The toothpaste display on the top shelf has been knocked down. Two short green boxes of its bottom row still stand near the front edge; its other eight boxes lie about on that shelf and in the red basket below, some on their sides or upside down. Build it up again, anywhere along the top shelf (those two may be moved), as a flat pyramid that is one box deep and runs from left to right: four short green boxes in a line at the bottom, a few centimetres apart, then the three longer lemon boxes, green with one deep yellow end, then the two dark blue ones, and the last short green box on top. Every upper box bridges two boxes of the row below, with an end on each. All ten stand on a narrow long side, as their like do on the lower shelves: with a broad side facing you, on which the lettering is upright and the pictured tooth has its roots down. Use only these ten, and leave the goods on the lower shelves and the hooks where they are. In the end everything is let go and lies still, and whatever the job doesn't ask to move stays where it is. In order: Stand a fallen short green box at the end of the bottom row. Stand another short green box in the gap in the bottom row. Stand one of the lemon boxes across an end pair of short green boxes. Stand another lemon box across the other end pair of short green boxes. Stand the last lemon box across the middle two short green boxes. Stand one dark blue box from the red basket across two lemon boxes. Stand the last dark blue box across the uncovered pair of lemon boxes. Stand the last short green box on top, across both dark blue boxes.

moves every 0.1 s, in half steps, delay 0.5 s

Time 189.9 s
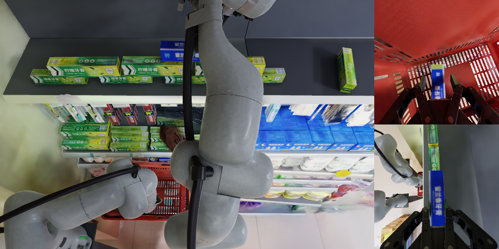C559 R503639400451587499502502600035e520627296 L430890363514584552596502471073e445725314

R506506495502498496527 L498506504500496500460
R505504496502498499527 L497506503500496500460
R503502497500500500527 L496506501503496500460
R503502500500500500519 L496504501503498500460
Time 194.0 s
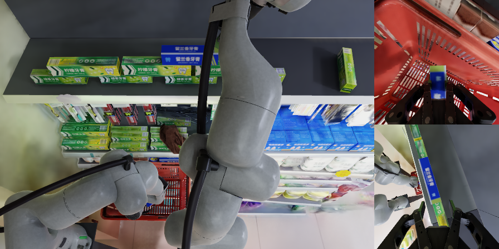C559 R532626401457588518535498594070e526628298 L432854362488571569578464551035e448693311

R663532500503570516500 L503284451533422443490
R663534503505570515500 L503286451534422442490
R665534506508570512500 L503288451534424442490
R668538509508572512500 L504290452536424440490
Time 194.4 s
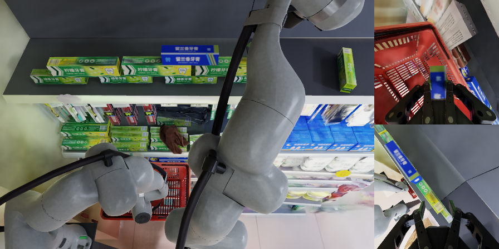C559 R562631403463587533565498576070e529628295 L433829358471565571537440570035e442670306

R671540510509572511500 L503292458536424440490
R674542510509570511500 L503294461536424440490
R677542510512570508500 L504296465536422440490
R678540511515570508500 L504300468534422442490
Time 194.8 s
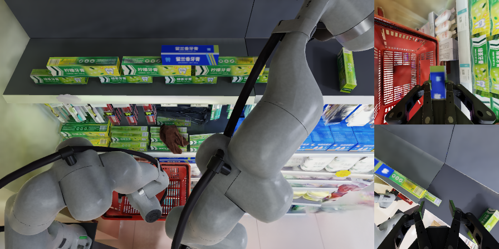C559 R590636402475585547587499549070e532628293 L435803353458562566489424564035e429650298

R665538512516566507500 L508300472534420442490
R651534514518562509500 L511302475533420443490
R611524513515548508500 L517300480533420446490
R575514515515536508500 L523300483531420447490
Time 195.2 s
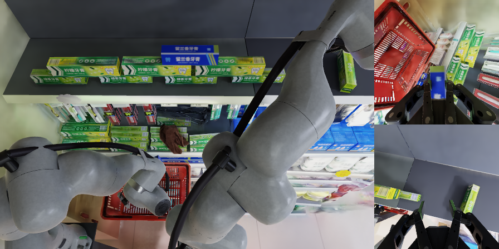C559 R618642402493583556599497516070e535629294 L437777348448565556445425536035e411634289

R537502516512522508500 L525300492530420448490
R513492515511514509500 L527300501525420450490e413494450
R499488514509508508500 L526300512523420449490e428498456
R496488514509506508500 L525300523518422450490
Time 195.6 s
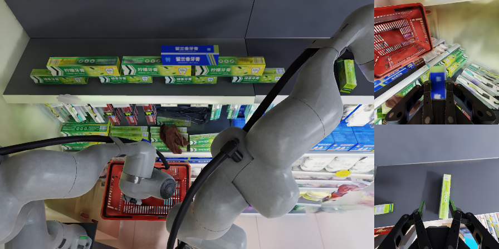C559 R643648401512579560599495486070e539631298 L438751344444572541420440496035e392626282

R495488512509506508500 L524298535515426450490
R495488512508506509500 L524298540511428451490
R495490510506506508500 L524300553507434449490
R496494508504504505500 L522302566503436451490
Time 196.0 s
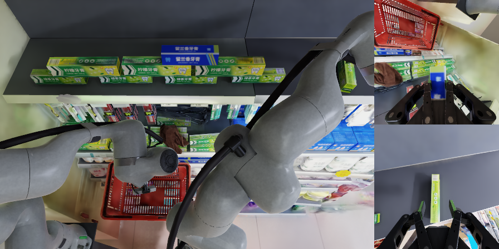C559 R648650401517578560598495479070e540632300 L443728342448580528417460461035e380624277

R496496508 L521306577500442448490
R497498505 L522308581497444447490
R498500504 L525314589496448449490
L528316594496450449490
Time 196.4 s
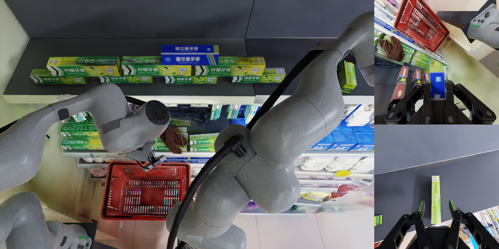C559 R648649402516577562597499476070e540632300 L449698347464592512433483428035e374624274

L530320600494450450490
L531320605494452450490
L530328616494452450490
L529334630496454449490
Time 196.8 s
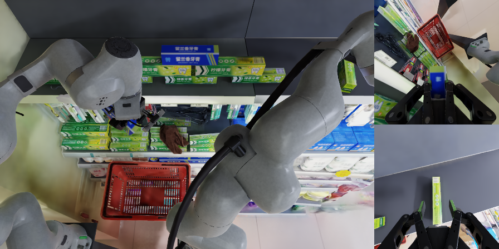C559 R648648403515576563597500476070e540632300 L453671357491600502452497412035e374624277

L527374645494456456490
L523410656493460461490
L516460636492468475490
L509492613493474485490
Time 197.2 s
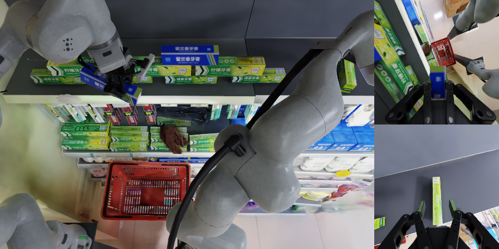C559 R648649403516577562597500475070e540632300 L458647371521598497474503404035e380625285

L503498568495482494490
L496488532499486498490
L487474509502490499490
L480466496502492499490
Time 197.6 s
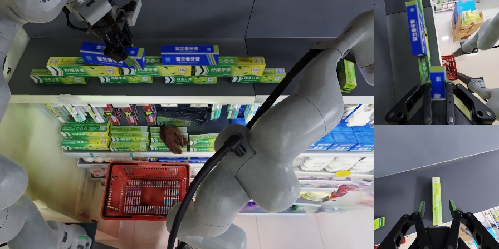C559 R648649403516577562597500475070e540632300 L462633388543590498490502400035e388628296

L479466494502492499490
L478470495502492499490
L480476496502494499490
L483484496
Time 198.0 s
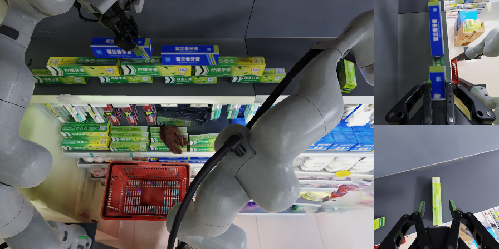C559 R648649403516577562597500475070e540632300 L466637400546589497497499400035e393633306

L490494495
L496500495
L500504497
L503506497
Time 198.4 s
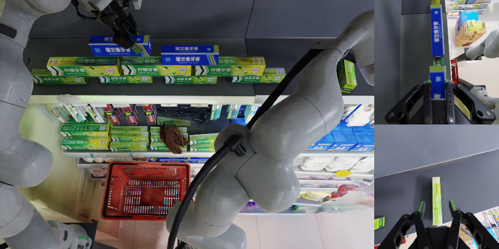C559 R648649403516577562597500475070e540632300 L464633400547588500499500400035e393633306

L503506497
L502506499
L502506499
hold
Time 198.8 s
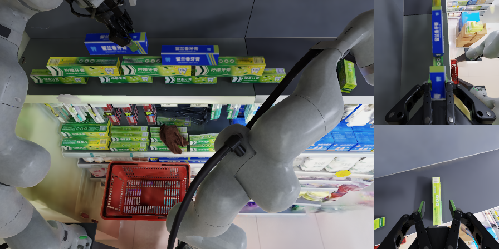C559 R648649403516577562597500475070e540632300 L463632399547588500500500400035e393632306

hold
hold
hold
hold
hold
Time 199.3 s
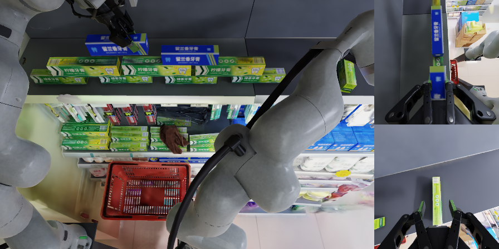C559 R648649403516577562597500475070e540632300 L463633399547588499500499400035e393632306

hold
hold
hold
hold
hold
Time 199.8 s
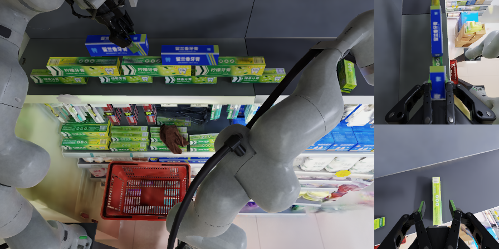C559 R648649403516577562597500475070e540632300 L463632399547588499500499400035e392632305

hold
R501512504 L502512499498500501490
R501524510 L502526499
R503550519 L503538497
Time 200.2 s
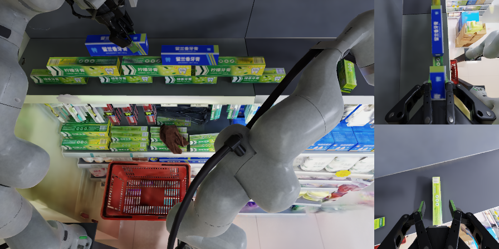C559 R648649403516577562597500475070e540632300 L463633399547588500500500400035e392632305

R505574527 L503548495
R506584535 L501546492
R504586536 L497540490
R500570534 L494526490
R498554528 L494512492
R494530521505496496500 L493504495
R492514515506496498500 L496500498
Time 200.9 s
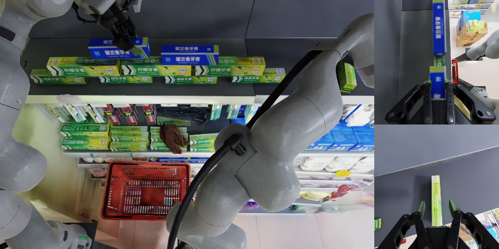C559 R649656405515578561597501475070e541633301 L464639400546589500502499400035e391631302

R492506512506496498500
R491502511
R492504509504498499460 L498500501501502502528
R492504509503498497460 L497500503501502502528
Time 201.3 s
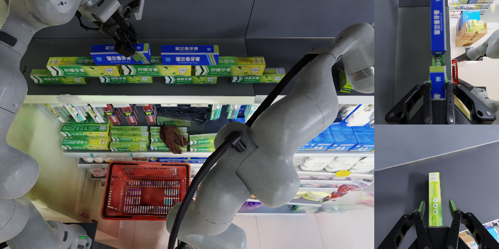C559 R650665408516578560597500475070e541633303 L464642399546589499501499400035e389629300

R491504508503498497460 L498500501498500501528
R490504506502498499460 L498500501498500501522
R491500502503498500464 L498500501498500501510
R492500499501498502469
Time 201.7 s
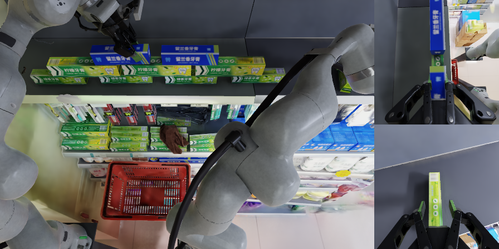C559 R650665408515578561597500475069e541634303 L464642399546589499500499400035e389629299

R492502496501500502470
R495502497501500502470
R495502497
R496502498
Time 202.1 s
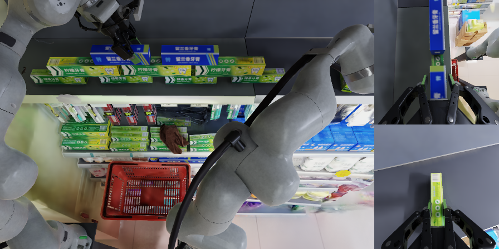C559 R650666409516577562597499476031e541633304 L464642399546589499500499400063e389629299

hold
L503500503
R504484499 L500484506503498497500
R507468496 L497468505505496496500
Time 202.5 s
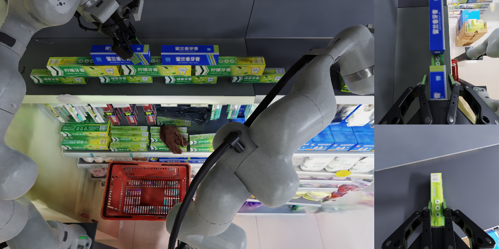C559 R649666409516576563597500476030e540633303 L463642399546589499500499400063e389629299

R499442493499492498490 L492446509508496491500
R492418491497486497490 L491428511509494489500
R454408492497474497490 L484420500508482488500
R418408493497466500490 L478418487507468486500
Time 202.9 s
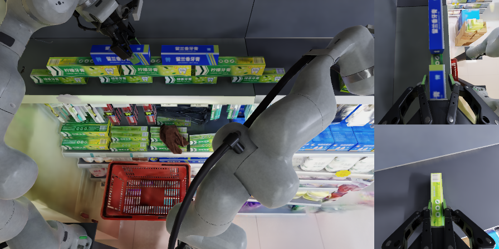C559 R649666409515576563597500476030e540633302 L463642398546589499500499400063e389629299

R380412497498458501490 L461438444501450489500
R357414498497452503490 L440458404499436493500
R343416497497450503490 L426480358498428494525
R339420496497452500490 L419500325498426491525
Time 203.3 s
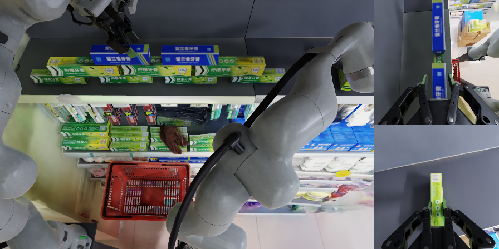C559 R645660409511577563598500482030e539632301 L461633400548588505502505400063e388629298

R341424496497452500490 L423516326502432490525
R342428493496454498490 L429528340506438492514
R343432492496454498490 L446536381508454494500
R346434492497456497490 L461538417509464495500
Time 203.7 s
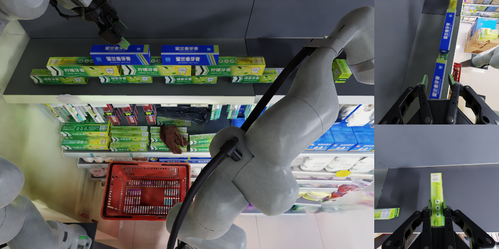C559 R627651409496577563600503504030e537630297 L455624397546587519527506404063e382627291

R346434492499456496490 L479536457509478498500e471522417
R348434491499456496490 L490530482507486499500e489514447
R348436491500456497490 L498524494506490500500
R348436491502456496490 L502518499504492499500
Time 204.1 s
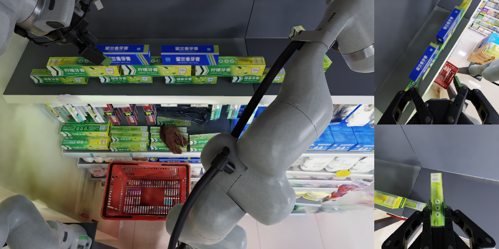C559 R600640409477577560595505531030e533628292 L444621375540586533558505419087e364626268

R346438492503456497490 L503512495504494499500
R344438493503456497490 L503510495504494499500
R343442492503456497490 L501510492504496499500
R345444490505456496490 L498508491
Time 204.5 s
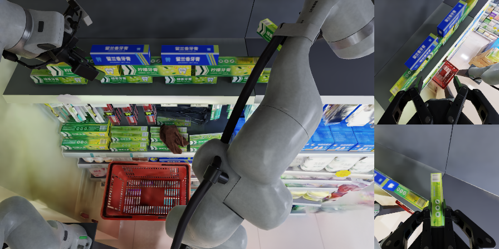C559 R570631408460577551582505557030e529626289 L440624368537585538566506425087e358628257

R345452490503454495490 L495504494
R343460489502454496490 L495500497
R342472487502454496490
R343484492502454496490
